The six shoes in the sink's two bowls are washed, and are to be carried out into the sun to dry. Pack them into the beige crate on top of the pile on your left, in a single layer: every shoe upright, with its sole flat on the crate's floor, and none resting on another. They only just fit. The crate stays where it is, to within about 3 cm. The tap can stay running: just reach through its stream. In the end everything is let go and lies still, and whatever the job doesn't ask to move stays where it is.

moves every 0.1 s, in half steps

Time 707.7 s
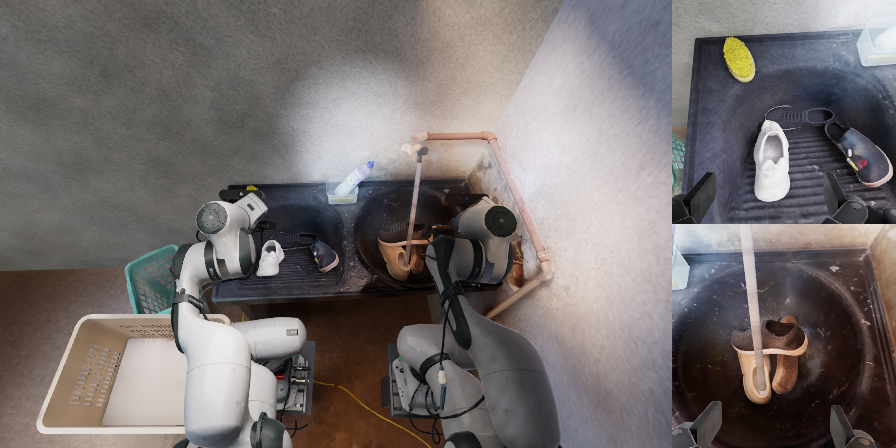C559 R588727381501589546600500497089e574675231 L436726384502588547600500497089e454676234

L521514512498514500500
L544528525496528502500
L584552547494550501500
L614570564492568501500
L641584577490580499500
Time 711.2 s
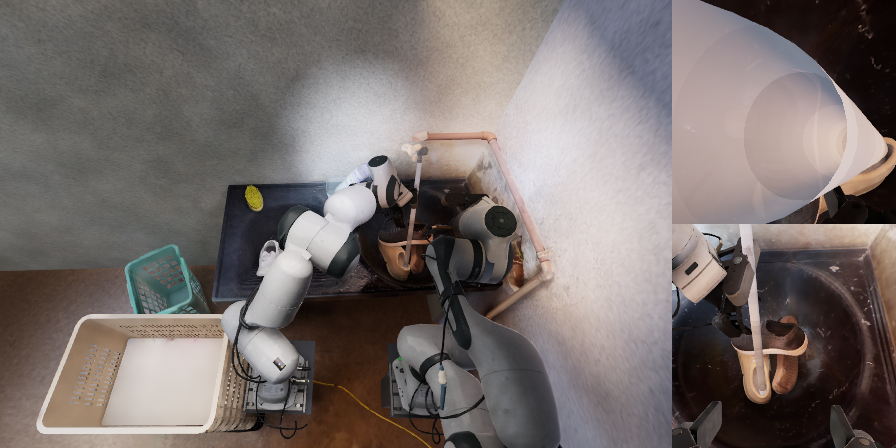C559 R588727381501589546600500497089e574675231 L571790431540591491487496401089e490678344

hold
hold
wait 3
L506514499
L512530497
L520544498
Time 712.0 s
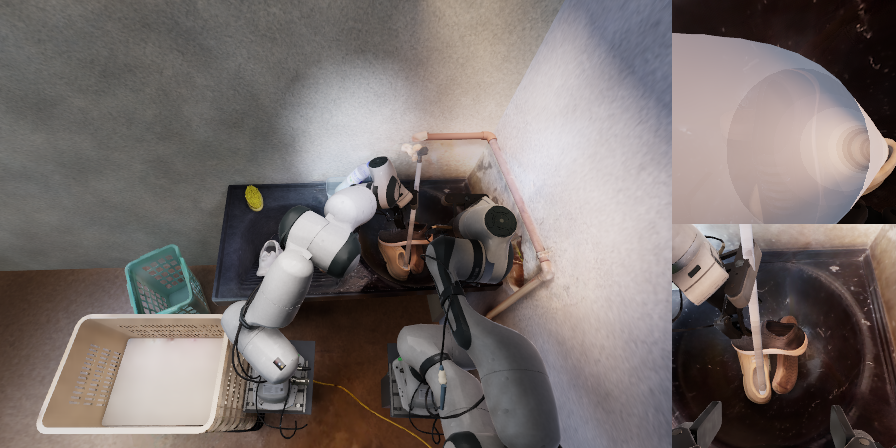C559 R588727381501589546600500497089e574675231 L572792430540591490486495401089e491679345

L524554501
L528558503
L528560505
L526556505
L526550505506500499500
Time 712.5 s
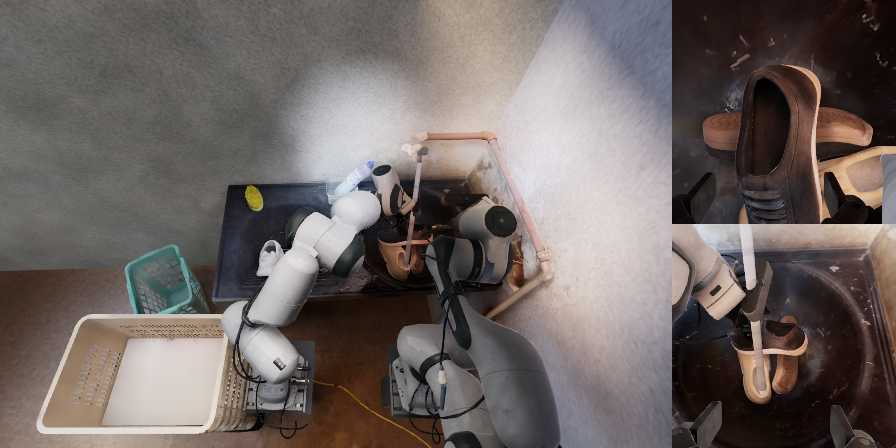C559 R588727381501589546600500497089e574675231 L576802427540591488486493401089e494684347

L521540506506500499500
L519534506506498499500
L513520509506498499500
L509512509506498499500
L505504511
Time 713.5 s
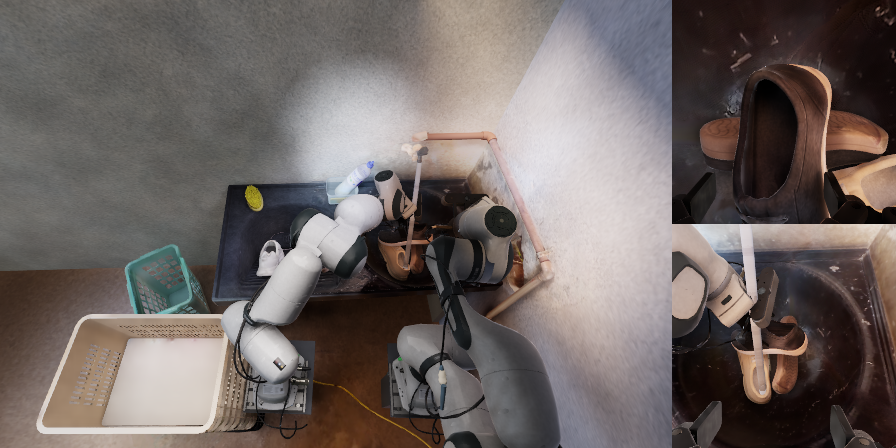C559 R588727381501589546600500497089e574675231 L579807428540591490486496401089e496687348

hold
hold
hold
hold
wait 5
L497498494500500502460
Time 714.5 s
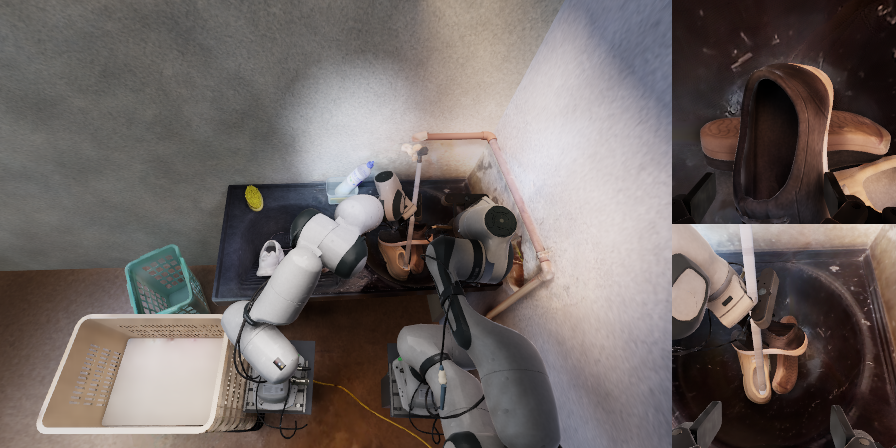C559 R588727381501589546600500497089e574675231 L579808428540591491486496401087e496688348

L497498490500500500460
L497496488500500500460
L495496489500500500460
L493500493502500502460
L491504489500500502460
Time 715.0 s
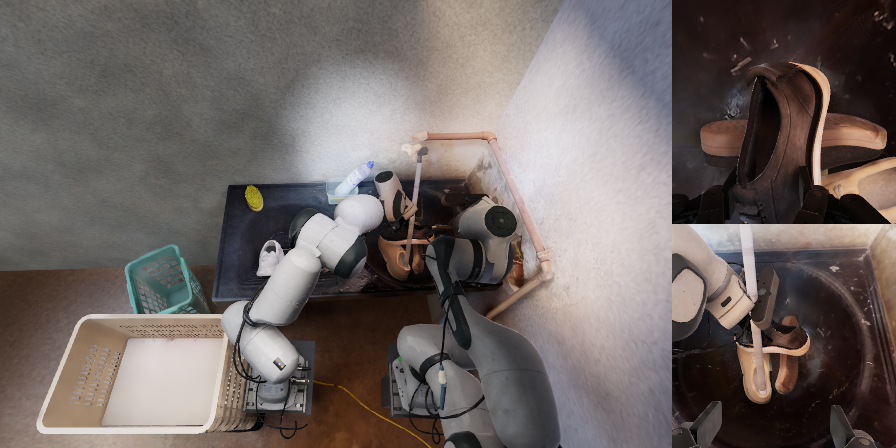C559 R588727381501589546600500497089e574675231 L580806427541591491486497401051e495686348

L491506489498500502460
L491506487498500502460
L486488484498500504460
L480468484
L468436477
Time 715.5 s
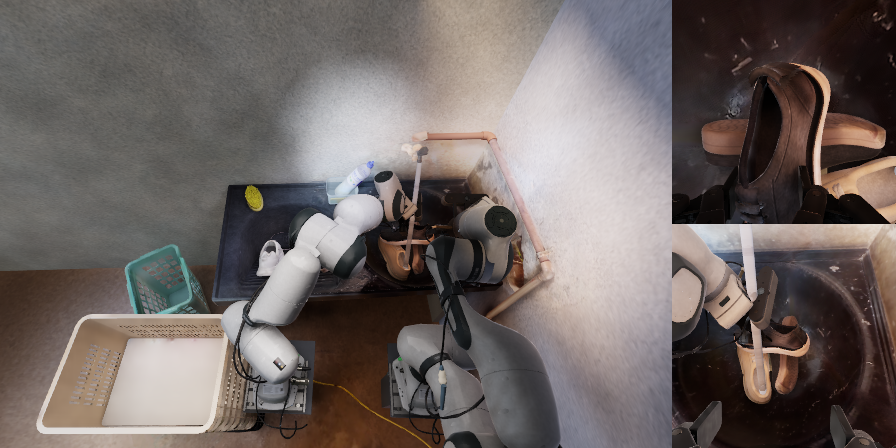C559 R588727381501589546600500497089e574675231 L579806427541591491486497401050e494685347

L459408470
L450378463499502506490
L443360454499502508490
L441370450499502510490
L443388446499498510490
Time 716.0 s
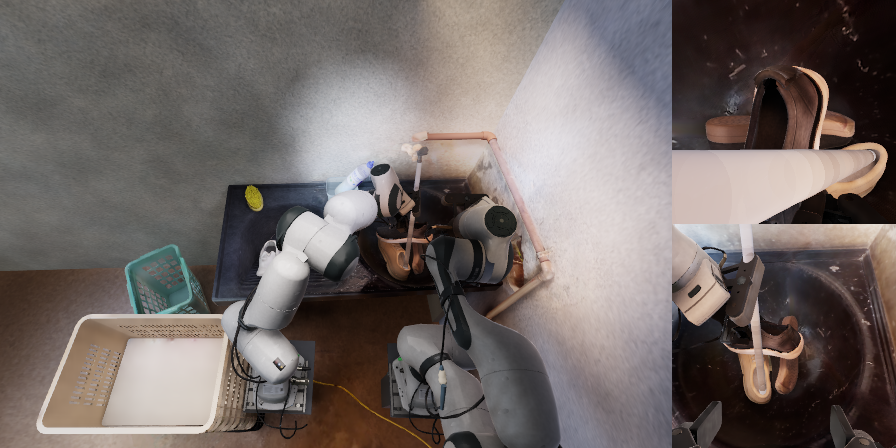C559 R588727381501589546600500497089e574675231 L573790423541591492485498401044e489674341

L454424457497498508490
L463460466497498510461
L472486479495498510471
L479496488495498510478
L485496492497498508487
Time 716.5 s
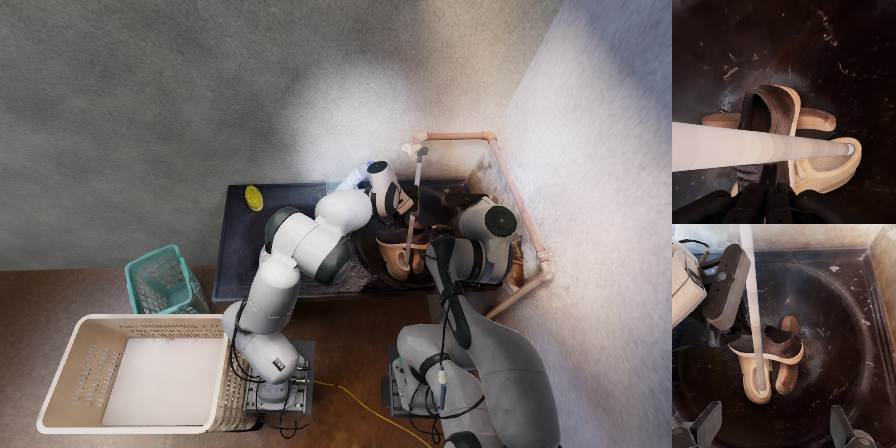C559 R588727381501589546600500497089e574675231 L570783418540591492485498401001e485667336

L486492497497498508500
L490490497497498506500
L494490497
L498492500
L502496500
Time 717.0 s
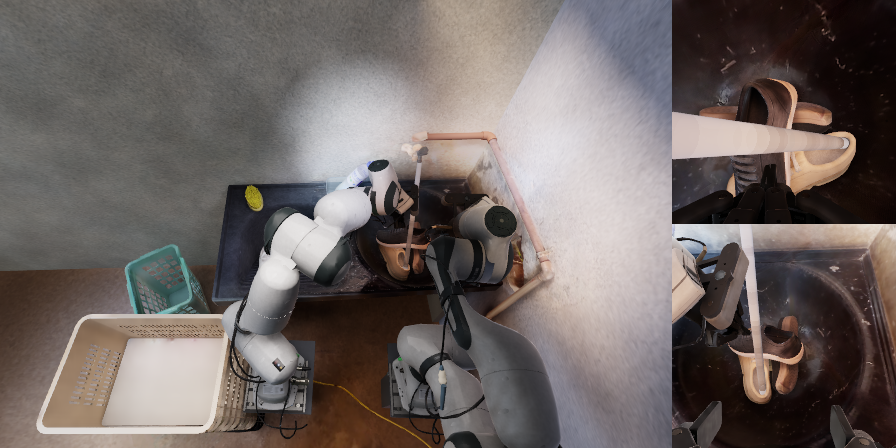C559 R588727381501589546600500497089e574675231 L568782418537592491486496401000e484667335

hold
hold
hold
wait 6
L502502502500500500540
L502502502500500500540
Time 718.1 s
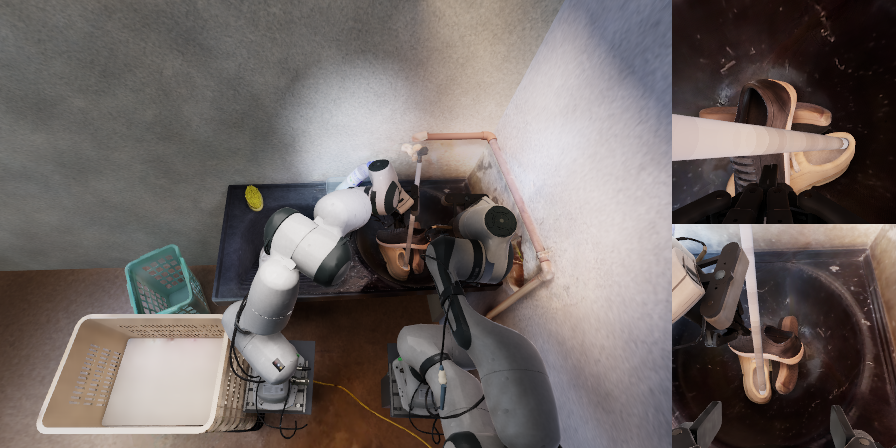C559 R588727381501589546600500497089e574675231 L568782418537592491486496401007e484667335

L502502502500500500540
L502504502500500500540
L502504502500500500540
L502502502500500500540
L508522515498506502540
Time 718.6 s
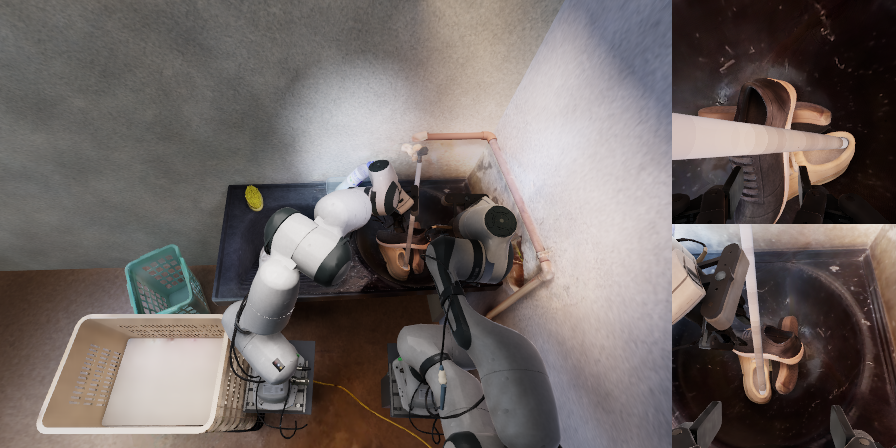C559 R588727381501589546600500497089e574675231 L568783418537592491486496401054e485668336

L515540530496512504539
L522560541491518505529
L525572553489520505520
L527574553490520503511
L529572549492520501500
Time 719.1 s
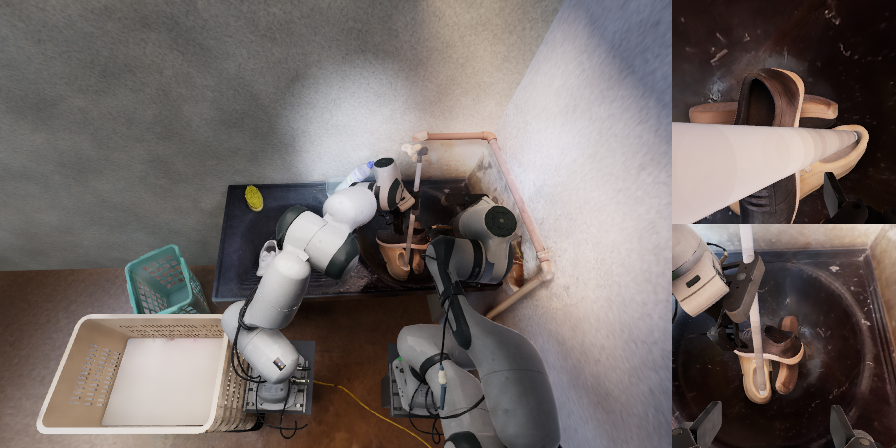C559 R588727381501589546600500497089e574675231 L570793422532593483479490403089e490677343

L531566533494516499500
L532560519496512498500
L532556505498510496500
L530554497500508496500
L527550495500506496500
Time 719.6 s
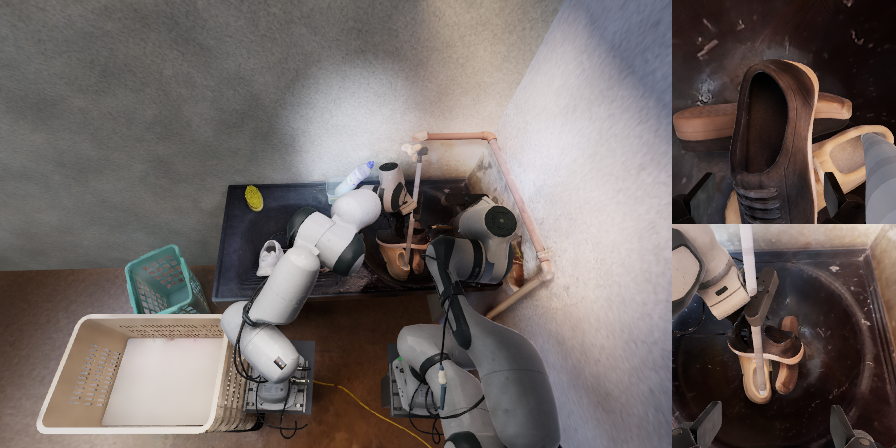C559 R588727381501589546600500497089e574675231 L574804424530593479475486404089e494687349

L525548495503504494500
L522540498505504494500
L520534500505504494500
L518520504505502494500
L513510507505502494500
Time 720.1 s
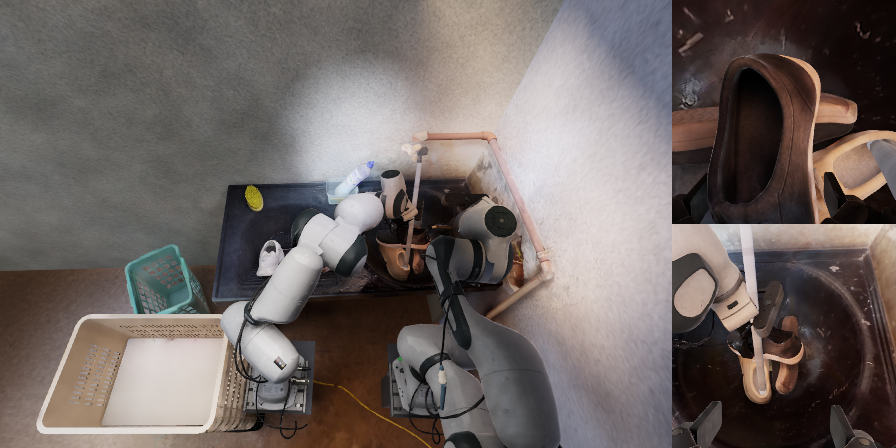C559 R588727381501589546600500497089e574675231 L576812421530593478474485404089e496691350

L511502509505502494500
L511498511505502494500
L511498511505502494500
L511498509505502494500
L509500507503502494500
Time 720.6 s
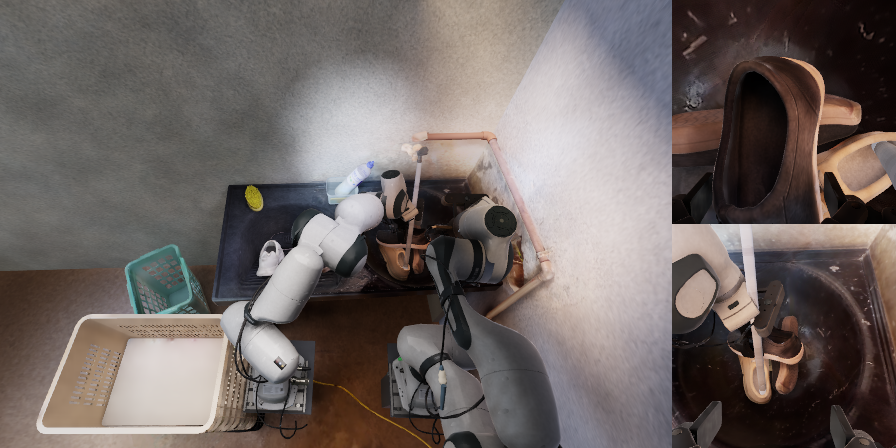C559 R588727381501589546600500497089e574675231 L577812422530593479474487404089e496691350

L506502505
L504502502
hold
hold
hold
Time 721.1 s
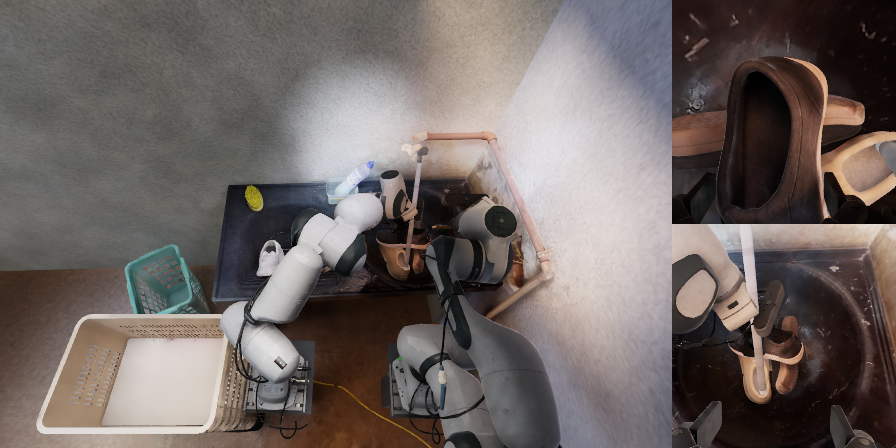C559 R588727381501589546600500497089e574675231 L577812423532593479473488404089e496691351

hold
hold
hold
hold
hold
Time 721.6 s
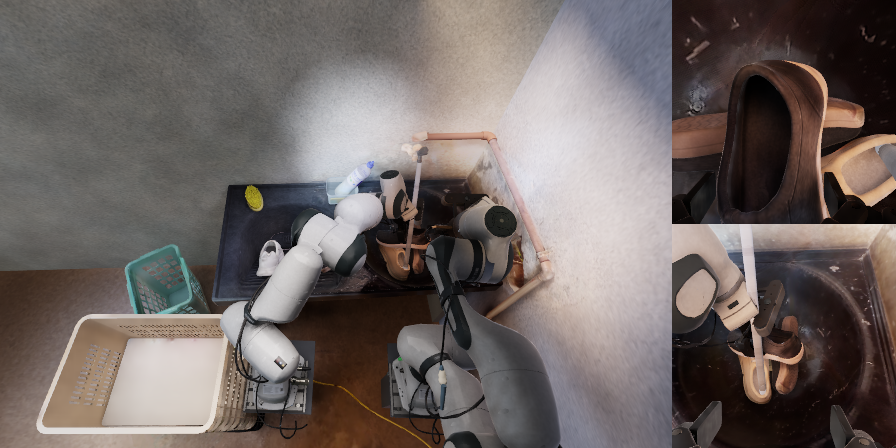C559 R588727381501589546600500497089e574675231 L578812422532592479473488404089e496691351

L498500500500500502460
L498498498500500502460
L498498498500500502460
L496498500502500502460
L494500497500500502460
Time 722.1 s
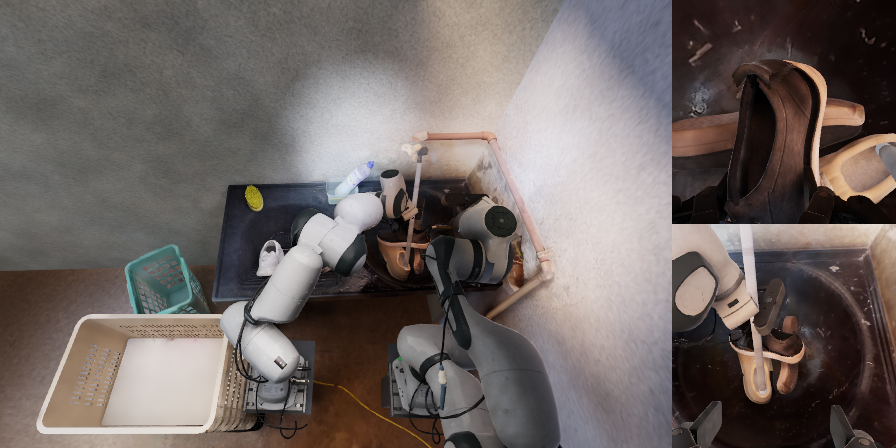C559 R588727381501589546600500497089e574675231 L578811423532592479473488404058e496691351

L494504495500500502460
L494504495500500502460
L494504495500500502460
L488484495
L485466494
L475434491
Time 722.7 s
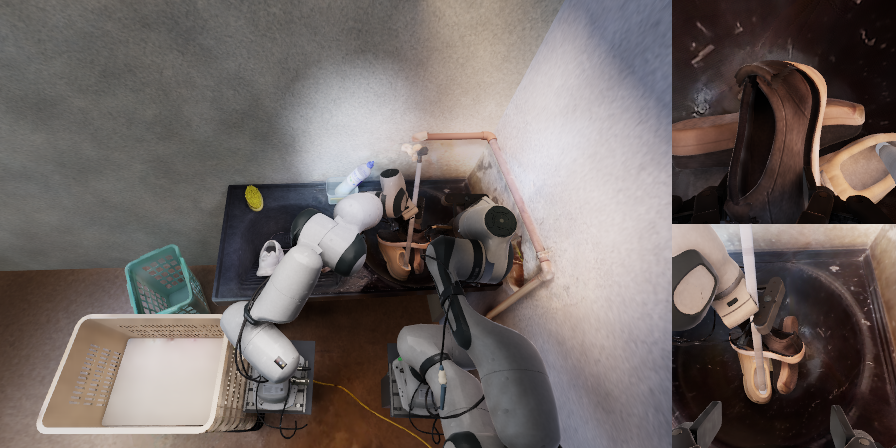C559 R588727381501589546600500497089e574675231 L578810423533592480473489404057e495690351

L465408484
L454380475500500504490
L445358468
L442366462499500506490
L440382457499500506490
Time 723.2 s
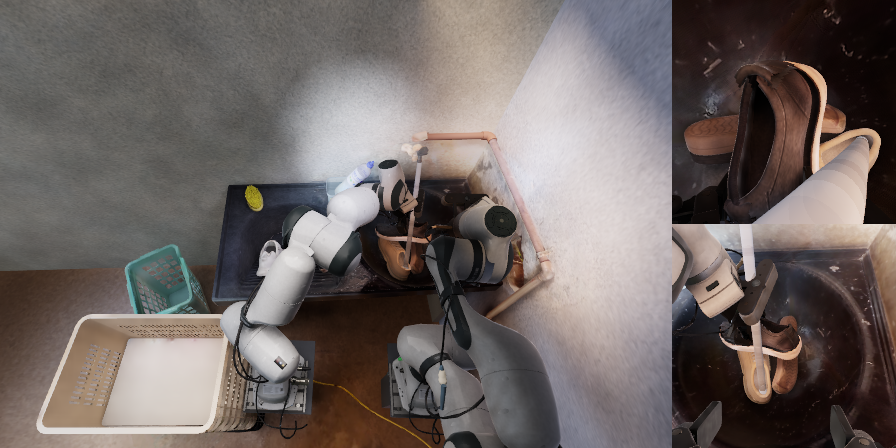C559 R588727381501589546600500497089e574675231 L574795423533592481472490404057e491681347

L450416463497498508490
L459446468497498508490
L468466477497498506490
L476476481497498506490
L479476486
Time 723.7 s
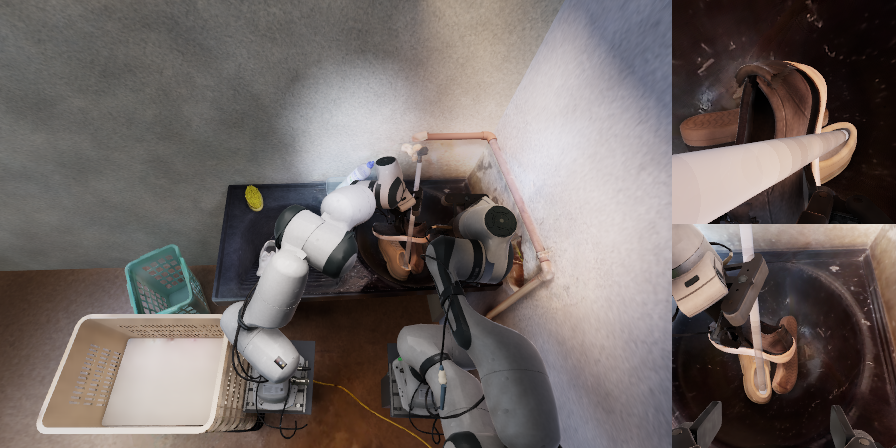C559 R588727381501589546600500497089e574675231 L571790419532593480472489404057e488675343

L483472490
L485470490
L489474493
L492484495
L496496498
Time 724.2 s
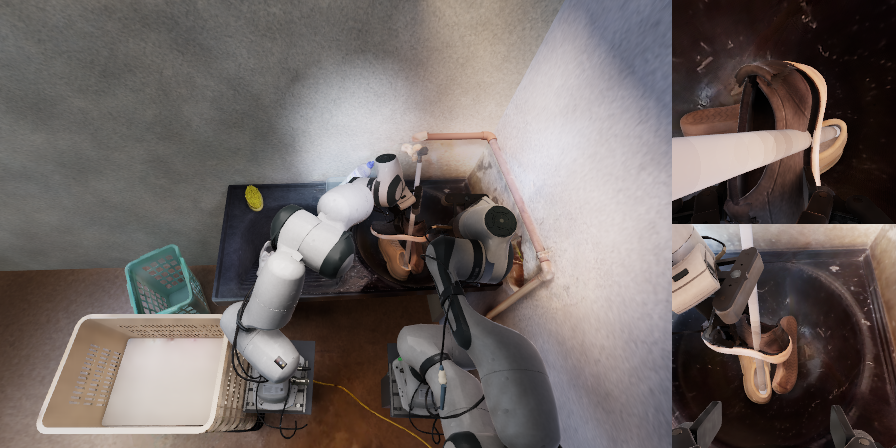C559 R588727381501589546600500497089e574675231 L569786418530593480473489404057e486673342

L500506500
L502510500
L504508502
L506506505
L507504507
L507504507
L507504507
L507504507
L507504507
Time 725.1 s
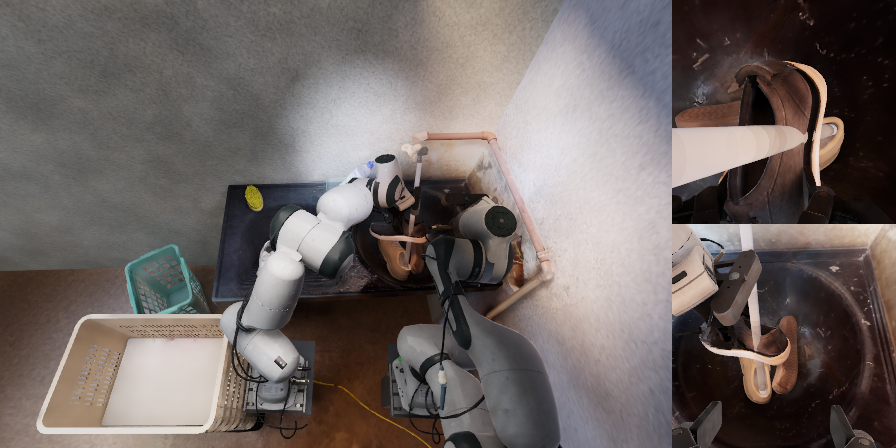C559 R588727381501589546600500497089e574675231 L568786417530593480474488404057e486672341

L507502507
L507500507
L505500507
L504500504
hold
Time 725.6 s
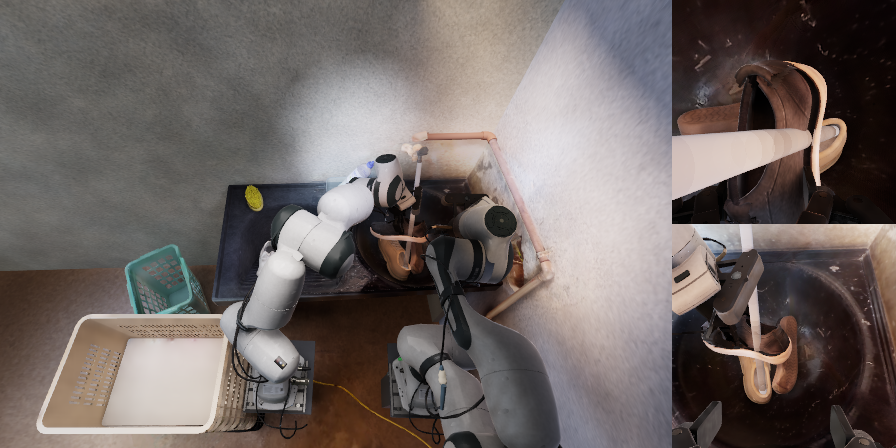C559 R588727381501589546600500497089e574675231 L568786418530593480473488404057e487673342

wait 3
L485476492
L472452483502498500490
L430416475502492502490
L391386462502486504490
L339384465501476508490
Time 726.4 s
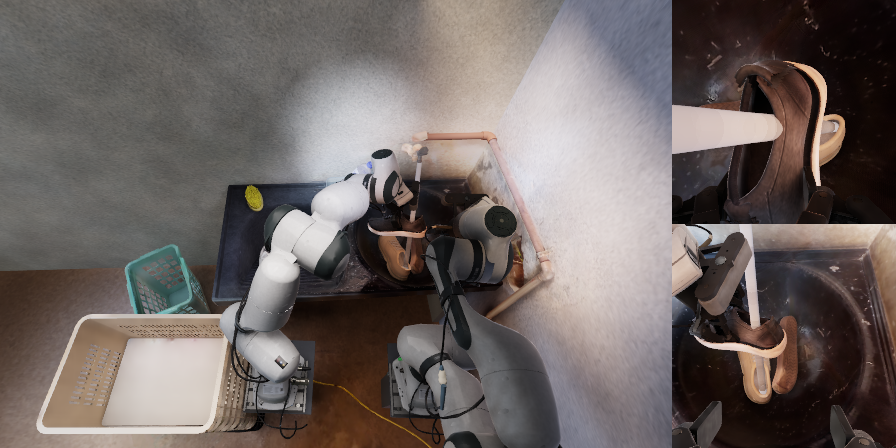C559 R588727381501589546600500497089e574675231 L565780420531593483476490404057e483669340

L302394469499466510490
L280416471495460510490
L274438470493454509490
L276450466493450509490
L285456461493448507490
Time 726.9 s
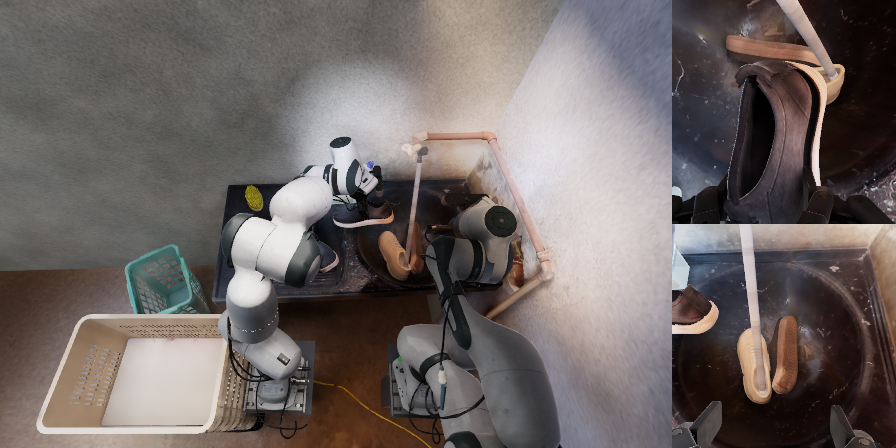C559 R588727381501589546600500497089e574675231 L526764424529595492503491401057e465655326

L291458456495448508490
L298456451495446506490
L301456445497444506490
L303456439497442506490
L306456431497440506490
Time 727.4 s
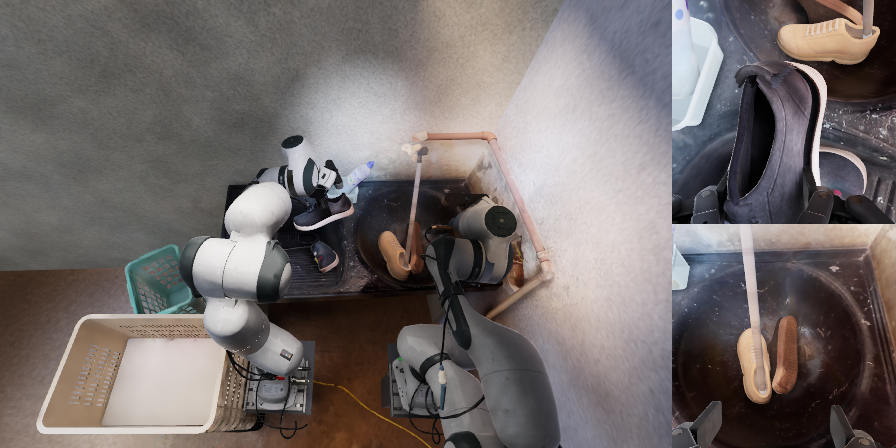C559 R588727381501589546600500497089e574675231 L491758422525597499534490406057e452649313

L311458426498438504490
L316458416498436504490
L320460411498434502490
L325462401498432502490
L330462394496430502490
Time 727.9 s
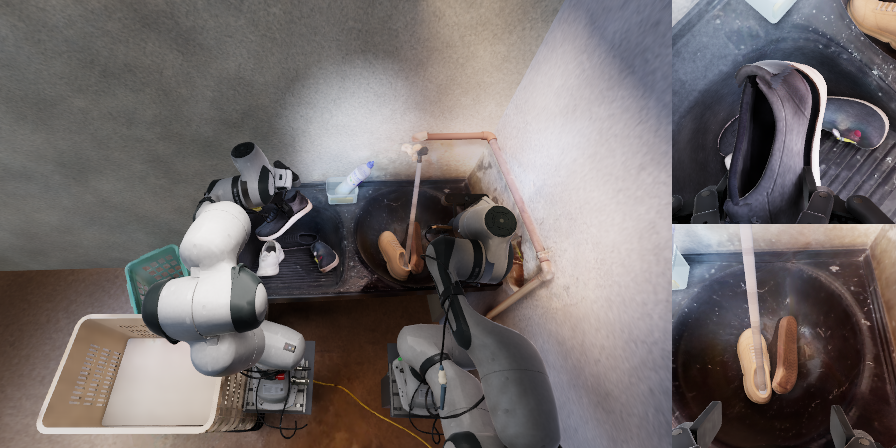C559 R588727381501589546600500497089e574675231 L450750413518598509572493431057e442648293

L335464386496428502490
L340466381496428502490
L344468377496424502490
L348472373496422502490
L355474370496420504490
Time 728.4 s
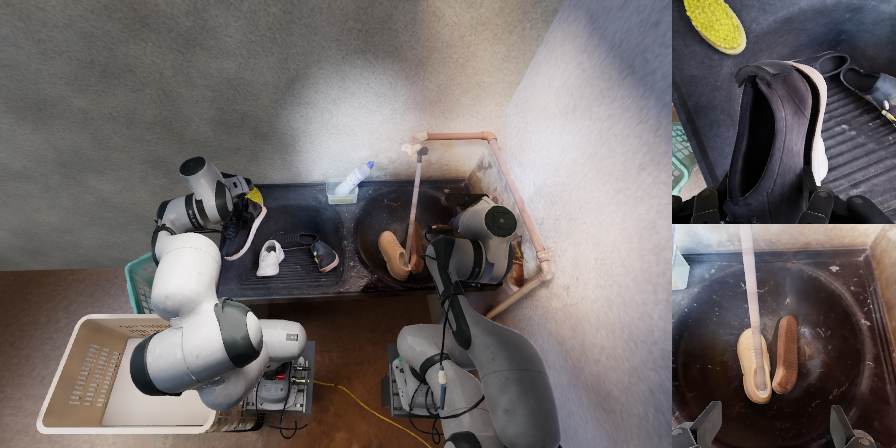C559 R588727381501589546600500497089e574675231 L415744396508599513596496473057e442650275

L359478368494420503490
L363482365494418501490
L366484363496416502490
L368488359496416502490
L372490358496414502490
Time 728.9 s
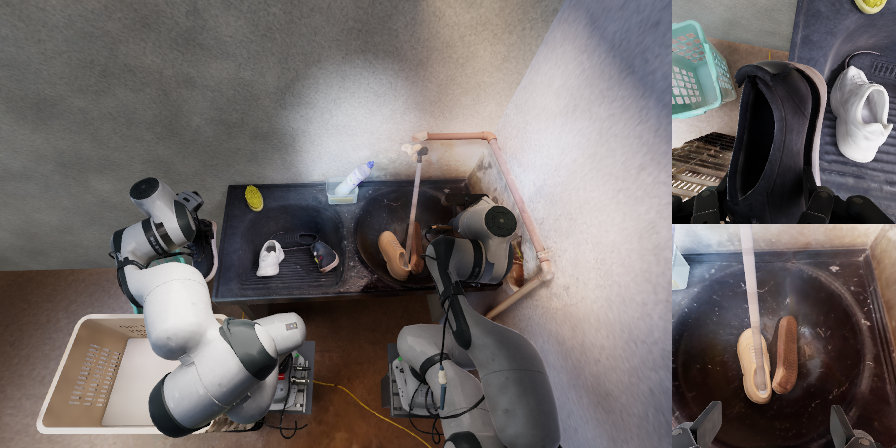C559 R588727381501589546600500497089e574675231 L384740373497599512596500527057e451653266

L379494354494416501490
L383498355494416501490
L385500353494418501490
L385498351494418501490
L385500349494420501490
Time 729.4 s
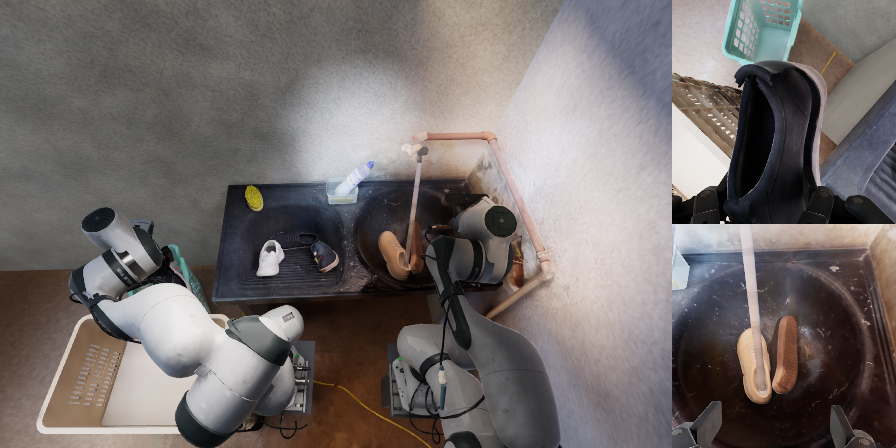C559 R588727381501589546600500497089e574675231 L359739345488599505569504573057e458654266

L385502347492420499490
L390506346492424499490
L392510344492424499490
L396514340490428499490
L399516336490430501490
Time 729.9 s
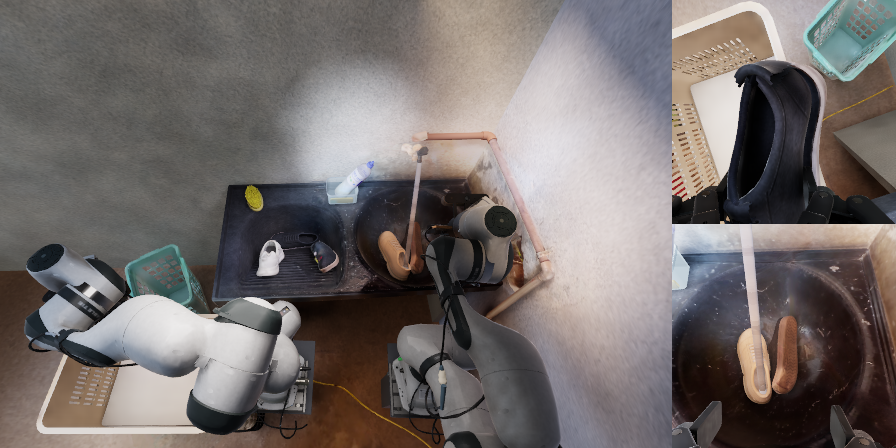C559 R588727381501589546600500497089e574675231 L340740314487599495526508596057e457651272

L406516341492436501490
L414516346492440501490
L427514368494450501490
L440512383494456501490
L455510415494468501490
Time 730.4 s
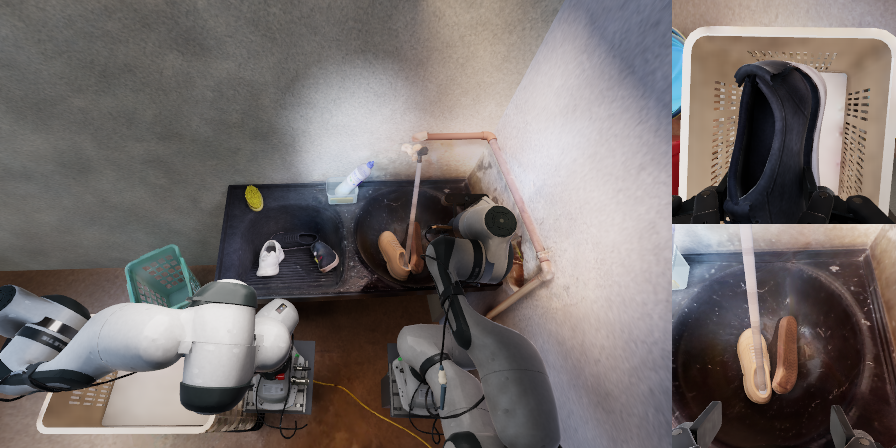C559 R588727381501589546600500497089e574675231 L327742288489599488494511599057e451649278

L466508438496476502490
L477506467498486500490
L485504486500492500490
L492502497
L496502504
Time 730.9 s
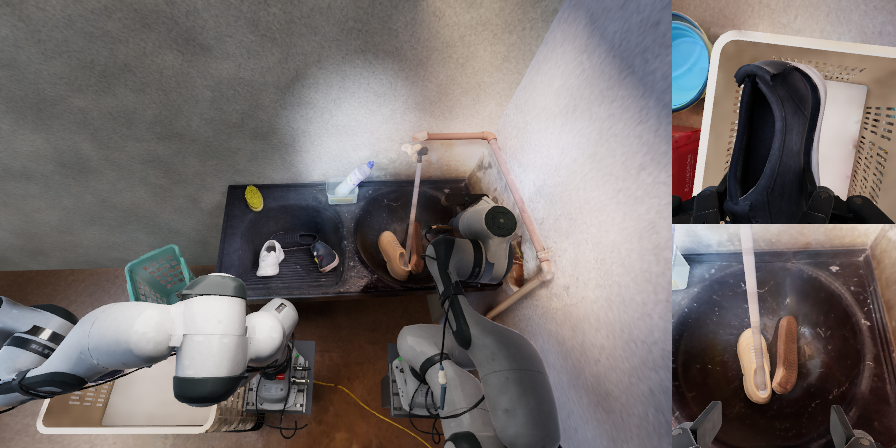C559 R588727381501589546600500497089e574675231 L324743279490598484484514598057e446649281

L498502504
L498502504
L498502504
L497502506
L497502508
L499500508
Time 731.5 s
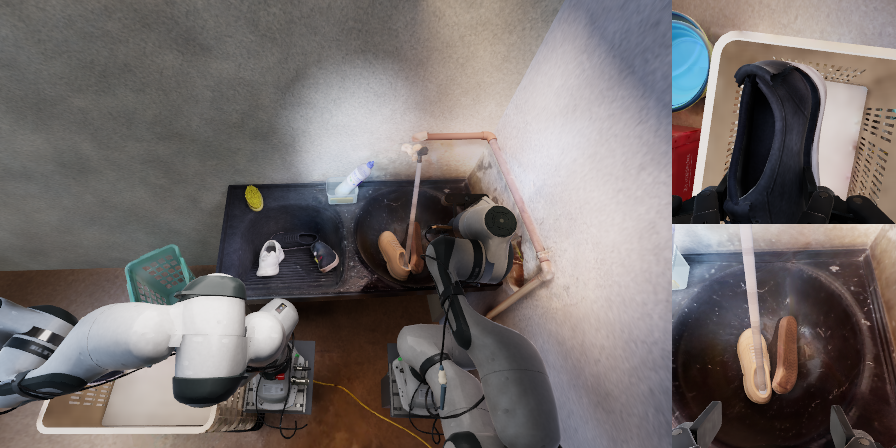C559 R588727381501589546600500497089e574675231 L323743279490598485483514598057e446649281

L499500506
L500500504
hold
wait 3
L498528504496500500490
L495556508
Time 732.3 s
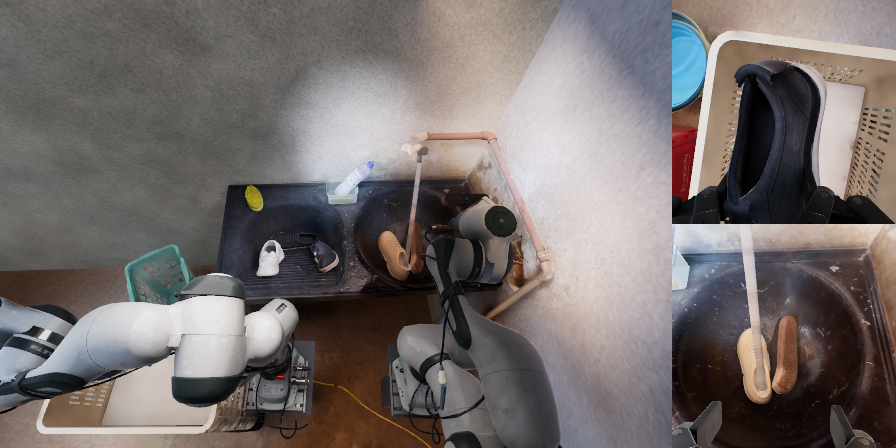C559 R588727381501589546600500497089e574675231 L323744280490598485483513598057e445649282

L493606513490500499490
L494648517488500499490
L496678522486500499490
L496690520484500498490
L494688517484500498490
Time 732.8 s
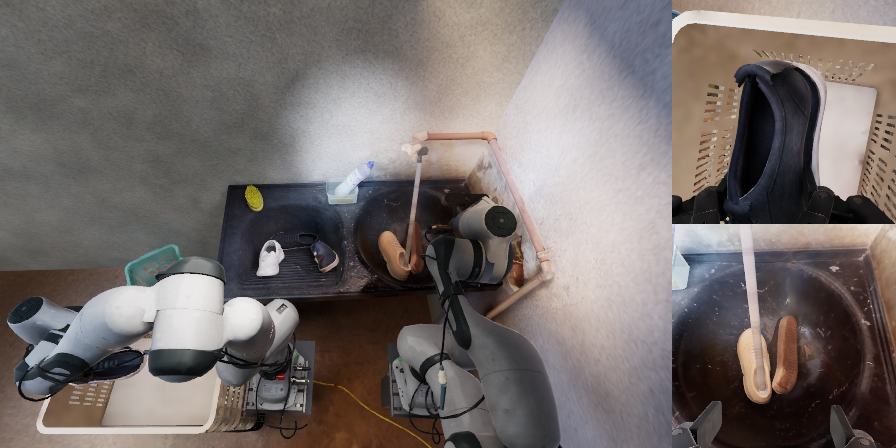C559 R588727381501589546600500497089e574675231 L320769284490597479483519597057e432649292

L494680517484500498490
L495668514486500499490
L497660510488500499490
L502646504492498497490
L506636499
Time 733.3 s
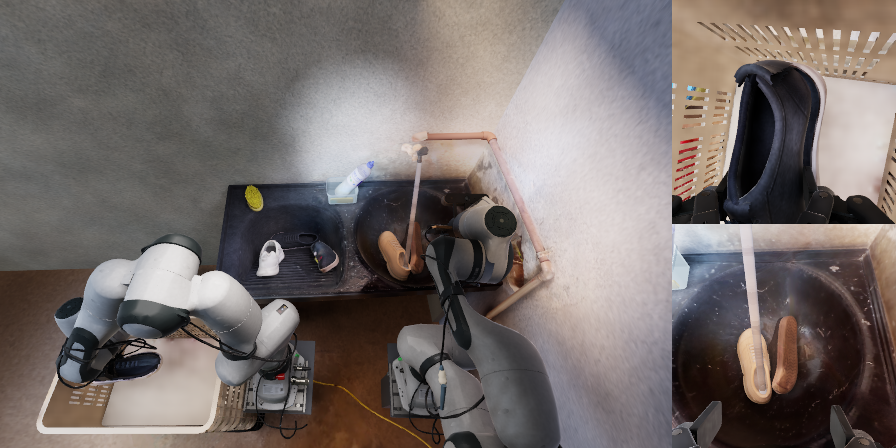C559 R588727381501589546600500497089e574675231 L318798287490595472483526595057e413657310

L509622495
L505610490
L501598490
L499594492
L491588493
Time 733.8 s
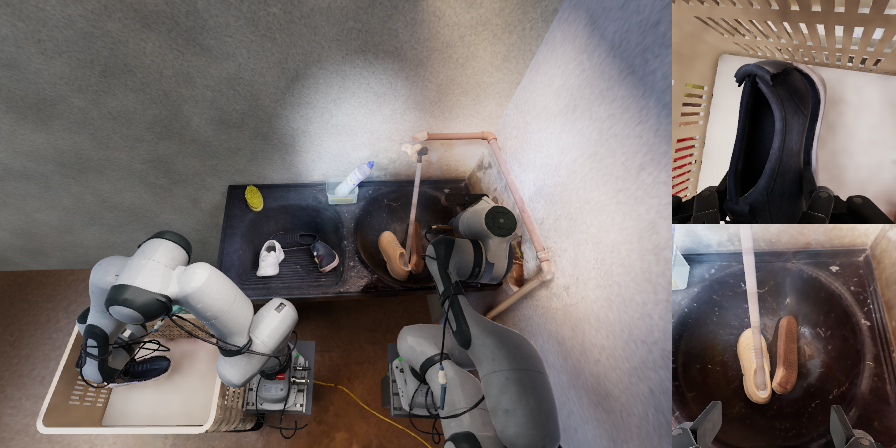C559 R588727381501589546600500497089e574675231 L318816287490595471481527594057e400667318

L487586493
L483578492
L483572492
L485560492
L489550493502504498490
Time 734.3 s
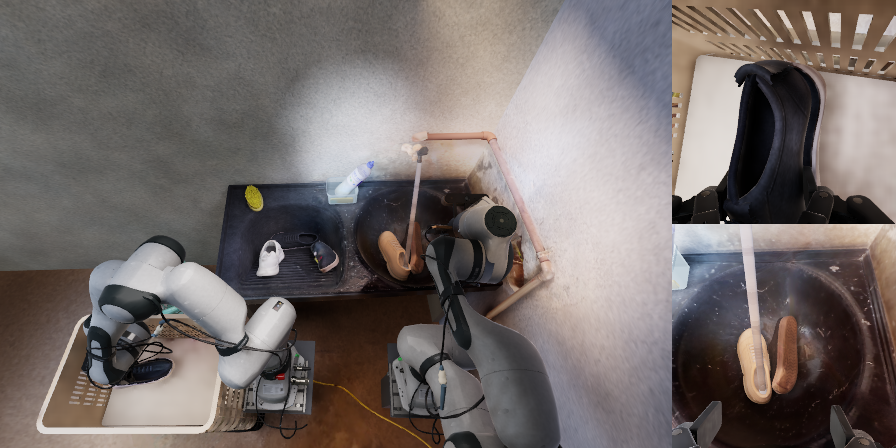C559 R588727381501589546600500497089e574675231 L314828287490595470481528594057e391677320

L497534494502504496490
L505520494504504496490
L510512497504504496490
L512506497504504496490
L515504496504504496490
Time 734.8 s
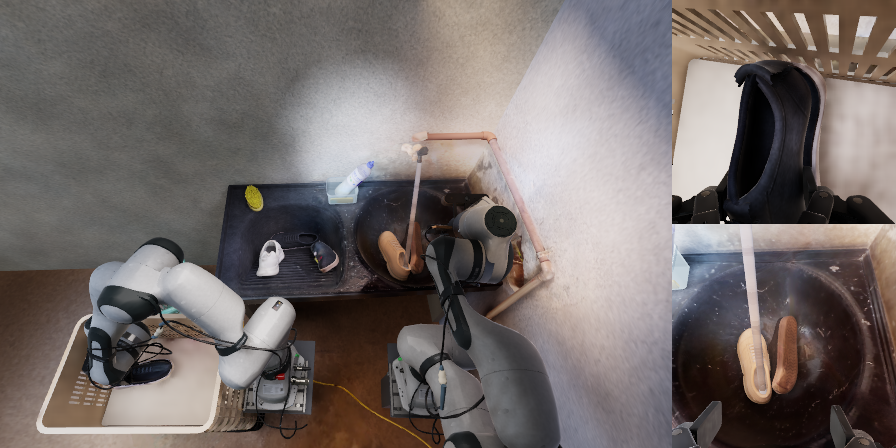C559 R588727381501589546600500497089e574675231 L312831287490595470481528594057e388680321

L515504496504504496490
L515504496
L512500497
L510498501
L510496505
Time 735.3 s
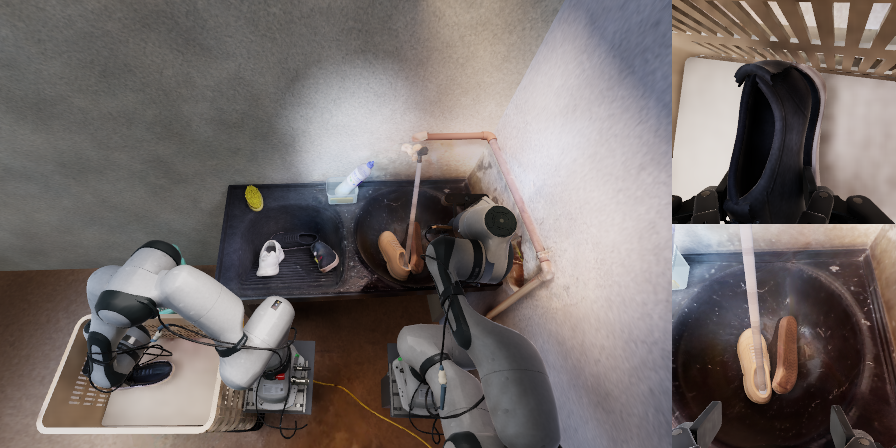C559 R588727381501589546600500497089e574675231 L312832286490595471483527595057e387680319

L510496505
L508494505
L508494503
L506494501
L504496500
